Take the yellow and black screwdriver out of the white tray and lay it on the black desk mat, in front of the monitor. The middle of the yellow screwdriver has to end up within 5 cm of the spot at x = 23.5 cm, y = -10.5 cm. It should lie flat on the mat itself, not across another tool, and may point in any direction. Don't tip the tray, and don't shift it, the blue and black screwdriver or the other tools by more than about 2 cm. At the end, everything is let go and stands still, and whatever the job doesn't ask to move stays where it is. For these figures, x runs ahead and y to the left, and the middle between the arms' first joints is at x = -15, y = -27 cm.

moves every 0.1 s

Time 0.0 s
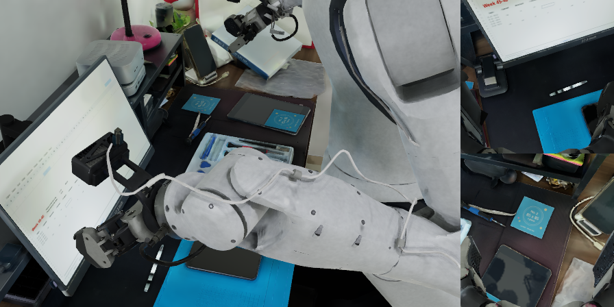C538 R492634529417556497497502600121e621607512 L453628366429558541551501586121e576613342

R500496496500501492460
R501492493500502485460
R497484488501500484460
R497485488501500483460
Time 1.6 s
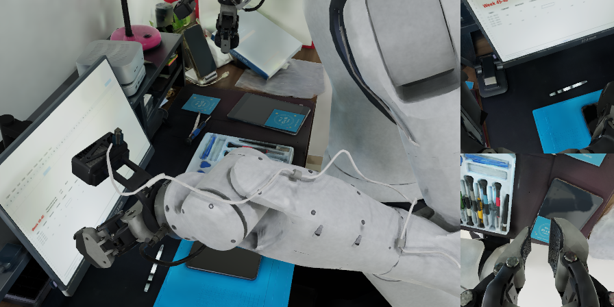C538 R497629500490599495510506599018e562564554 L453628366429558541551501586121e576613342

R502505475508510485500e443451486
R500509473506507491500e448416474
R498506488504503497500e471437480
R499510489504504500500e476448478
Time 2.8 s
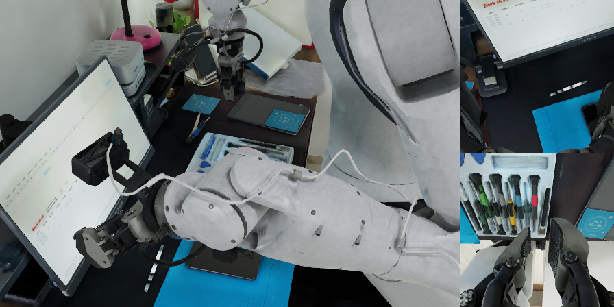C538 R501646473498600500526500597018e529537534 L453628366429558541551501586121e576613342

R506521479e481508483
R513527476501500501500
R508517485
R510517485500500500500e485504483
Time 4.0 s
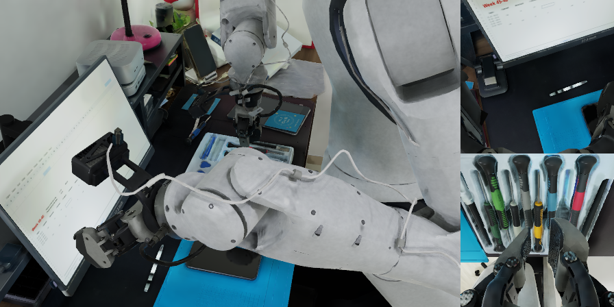C538 R510666456496600501529500596018e513544514 L453628366429558541551501586121e576613342

R504508496e493492479
R501505499
R501505499
R502505497
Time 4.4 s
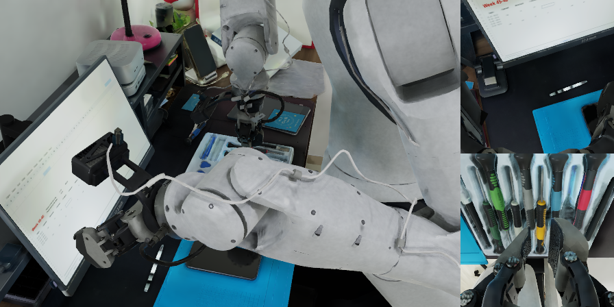C538 R511668455496600502529499596018e511543509 L453628366429558541551501586121e576613342

R503505497e496496487
R503505497500500499500e496495486
R500503500
hold
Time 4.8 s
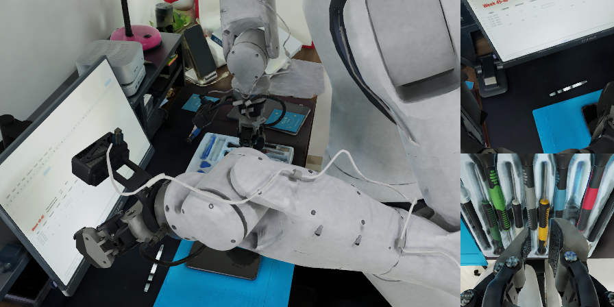C538 R512670454496600502528499596018e510542506 L453628366429558541551501586121e576613342

hold
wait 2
R502502500
R503503501
R504504501
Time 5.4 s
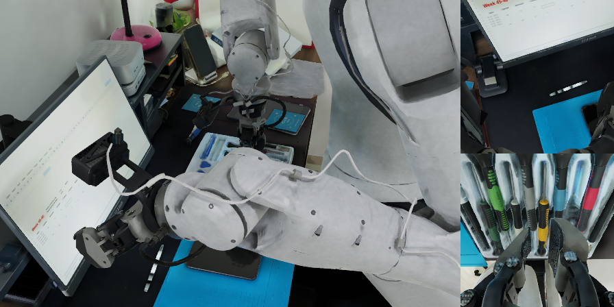C538 R512671454497600502529499596018e510543505 L453628366429558541551501586121e576613342

R504504500500501500500
R504505500
R504504500
R503505501e499500495
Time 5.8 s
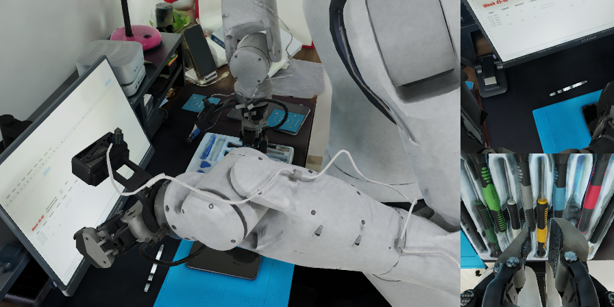C538 R514672454497600502530499595018e510544505 L453628366429558541551501586121e576613342

R503505500500501500500e498501495
R502504501
R500505501
R501506501
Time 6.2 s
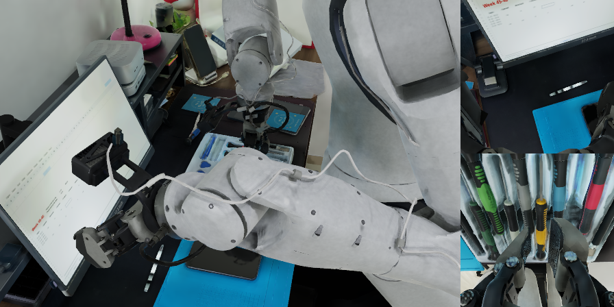C538 R515674455497600502531499595018e509545504 L453628366429558541551501586121e576613342

R501505500500501500500
R500505500
R499505500
R499505500
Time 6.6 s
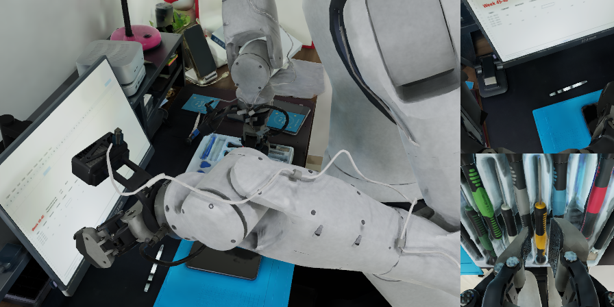C538 R515676455497600502532499595018e509547504 L453628366429558541551501586121e576613342

R500504500
R500504500
R500503500
R499503500
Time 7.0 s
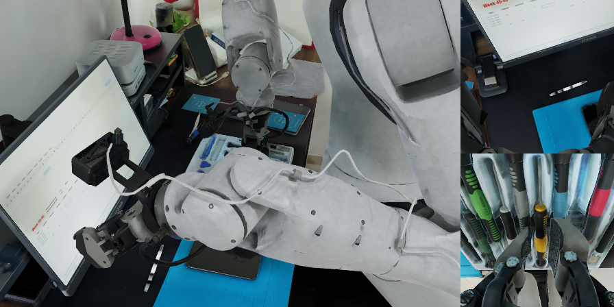C538 R515678455498600502532499595018e509548503 L453628366429558541551501586121e576613342

R499503500
R499503500
R499503500
R499503500
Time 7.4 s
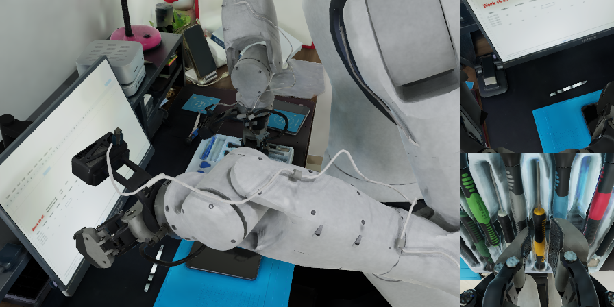C538 R515679455497600502532499595017e509549503 L453628366429558541551501586121e576613342

R500503500
R500503500
R500500500
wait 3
R500499500
hold
R500499500500500500484
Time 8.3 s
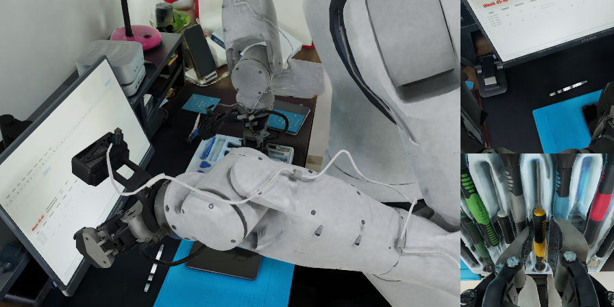C538 R515679455497600502532499595013e509549503 L453628366429558541551501586121e576613342

R500499500500500500484
R500499500500500500490
R500499500500500500490
R500499500500500500490
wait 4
R500496500
R500491500
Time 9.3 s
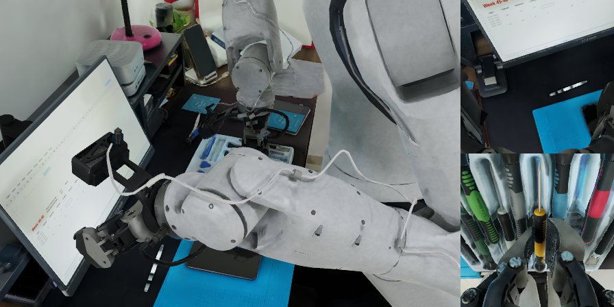C538 R515678455497600502532499595010e509548503 L453628366429558541551501586121e576613342

R499485500
R499481500
R493482491503494499490
R488485482506487498490
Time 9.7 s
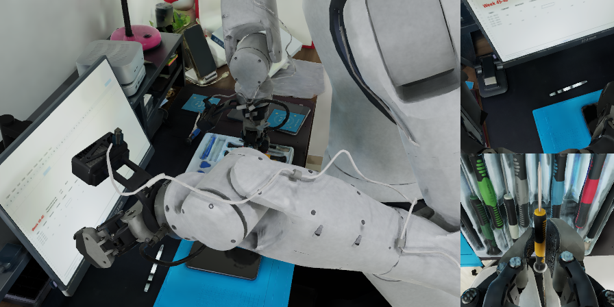C538 R514671453499600506526495596010e509543501 L453628366429558541551501586121e576613342

R481490474506483500490
R480493474506482501490
R478495474505481501490e499489452
R476496472505481501490e501490451
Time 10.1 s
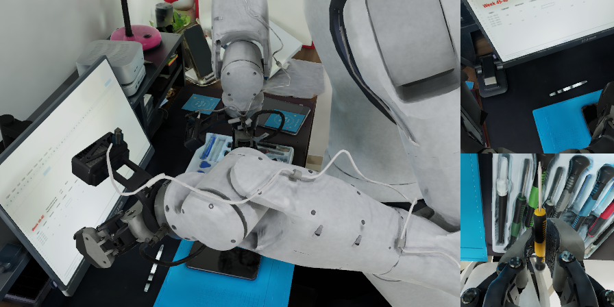C538 R507668443497599513500487599010e508540485 L453628366429558541551501586121e576613342

R472497474506481502490
R473498473506481502490
R483499483504489501490
R482500484503489502490
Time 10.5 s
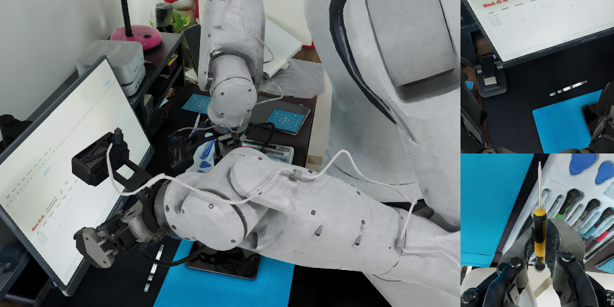C538 R498667434492598518479480596010e510539470 L453628366429558541551501586121e576613342

R476501480505485502490e502512479
R482501483503489502490e500514489
R484503481502490501490
R479503479504484501490
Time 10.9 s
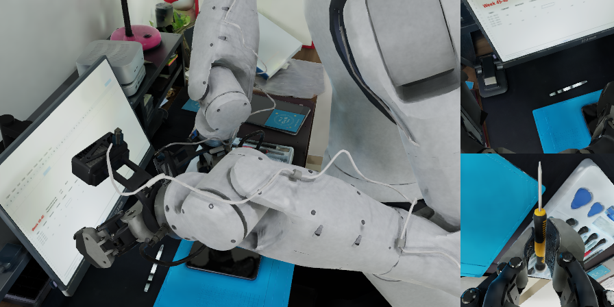C538 R489667428485596522461473588010e510545466 L453628366429558541551501586121e576613342

R486502482502490501490
R488504483500490500490
R479504480501484500490
R476506477500482500491
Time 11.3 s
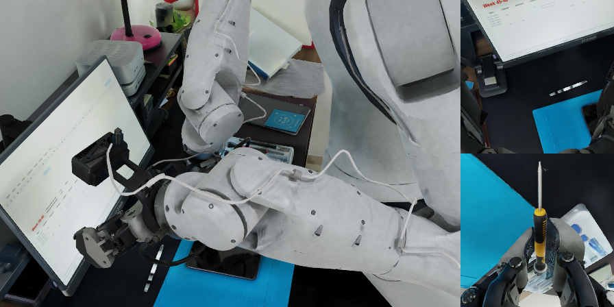C538 R480668421479596521444471577010e509554465 L453628366429558541551501586121e576613342

R478508478500482499490
R479508482500481499490
R481509483499482499490
R482509487499482500490
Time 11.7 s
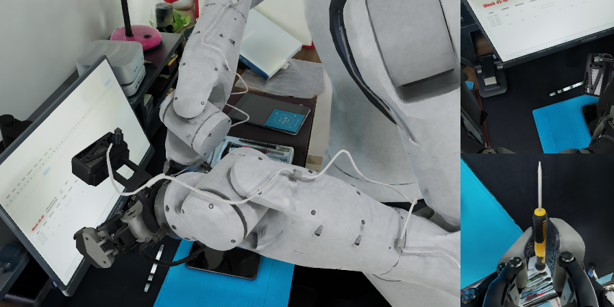C538 R471671413475596514424471558010e510564464 L453628366429558541551501586121e576613342

R484509489500482500490
R491506494500489500490
R494507495500489499490
R490508495500485500490e501514504
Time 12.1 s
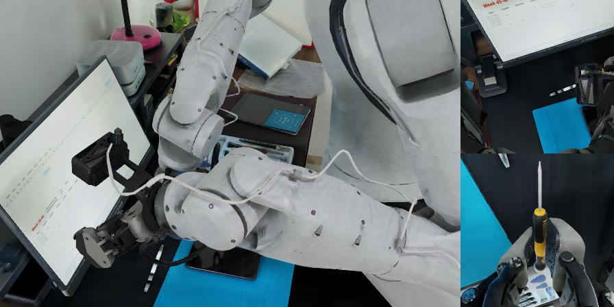C538 R466673410472596508413471541010e511568464 L453628366429558541551501586121e576613342

R491506498500490501490e501515506
R498508499500494499490
R498508498500493499490
R496507499500493500490
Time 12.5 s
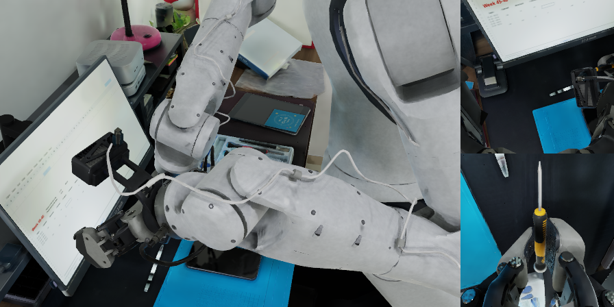C538 R464676409472596505409472531010e511572465 L453628366429558541551501586121e576613342

R497506500500494500490e502513504
R497506500501495500491e503515505
R500506500
R501505499
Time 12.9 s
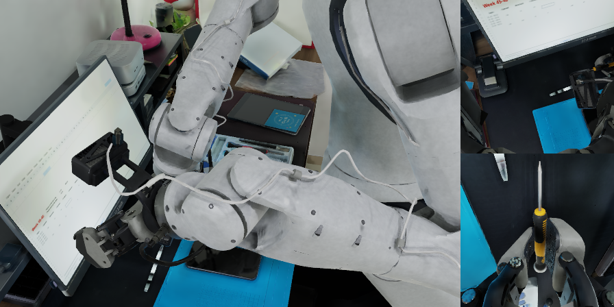C538 R463678409472596504408472525010e512576466 L453628366429558541551501586121e576613342

R500506499
R501504499e503511503
R501502500e502509504
R503502499
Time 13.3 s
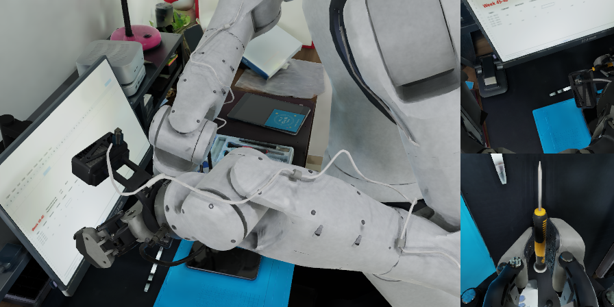C538 R463679409471596504408471525010e513578467 L453628366429558541551501586121e576613342

hold
hold
hold
R500500500500499500514
R500500500500499500512
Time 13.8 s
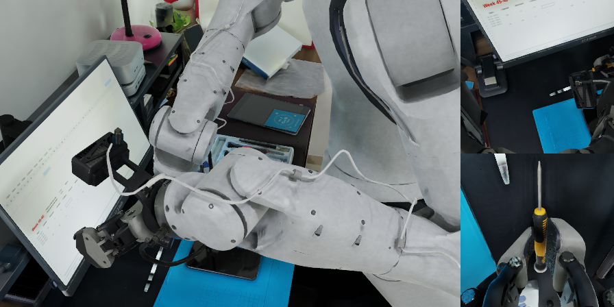C538 R463679408472596504407472525016e513578467 L453628366429558541551501586121e576613342

R500500500500500500509
hold
hold
hold
R501494500
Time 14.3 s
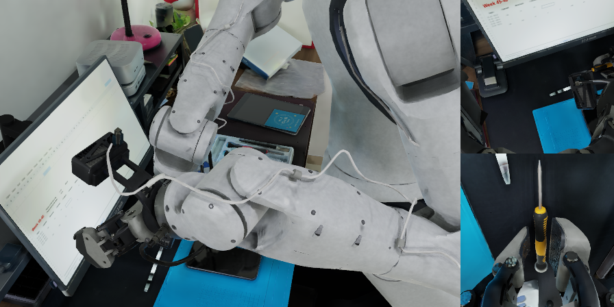C538 R463679408472596504407472525020e512578467 L453628366429558541551501586121e576613342

R503487499
R507477502500500500520
R510471506500499500520e492490524
R510470511499499500528e492490529
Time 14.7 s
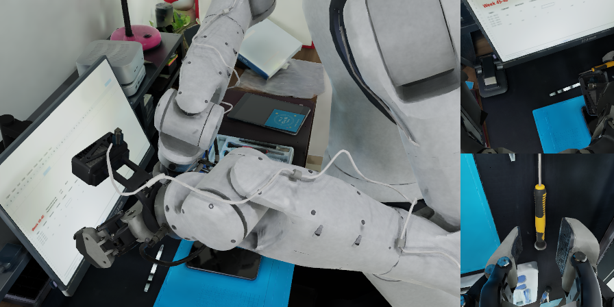C538 R466670410471596504407471524041e510574473 L453628366429558541551501586121e576613342

R511472512499500500517
R506483509500500500510
R502494502
hold
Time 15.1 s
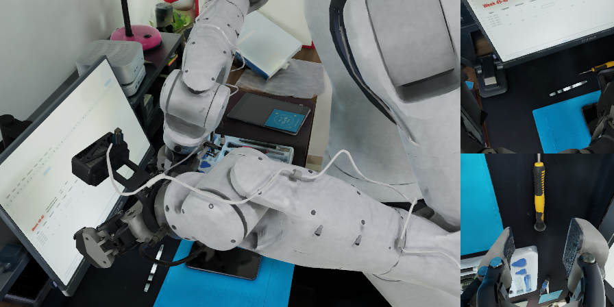C538 R468665413471596503407471525054e508571478 L453628366429558541551501586121e576613342

hold
hold
hold
hold
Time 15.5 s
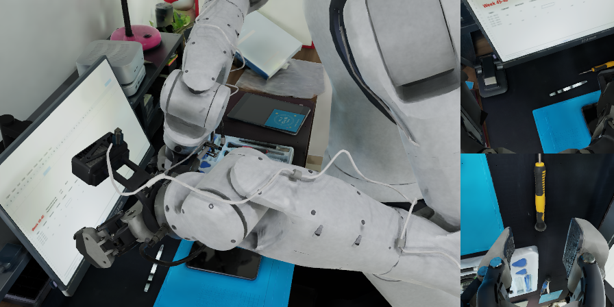C538 R469665413471596503407472524054e508571478 L453628366429558541551501586121e576613342

hold
hold
hold
hold
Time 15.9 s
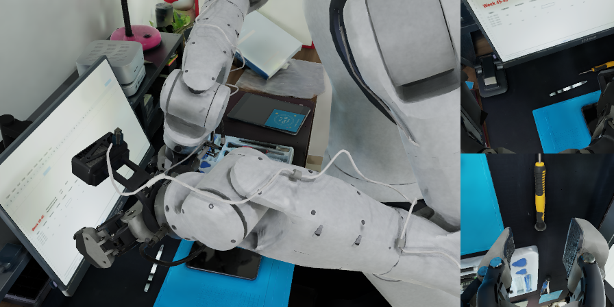C538 R469665413471596503407472525054e508571479 L453628366429558541551501586121e576613342

hold
hold
hold
hold
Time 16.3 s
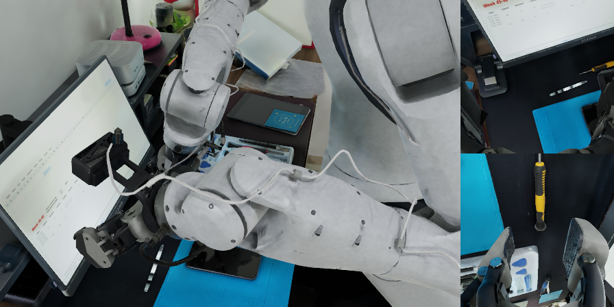C538 R469664413471596503407472525054e508571479 L453628366429558541551501586121e576613342

done
